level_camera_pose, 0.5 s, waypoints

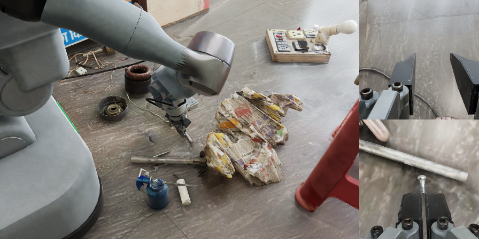R 4 987 881, 14 98 15, 74 0 -68, 3. L -112 796 1221, 65 64 41, 54 0 -84, 31. Camera 1008, 0 72 70, 100 1 0
R501747470514598515574500432003 L472699555565564541554500416031

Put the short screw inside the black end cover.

R481729479505597525593505463000 L472699555565564541554500416030
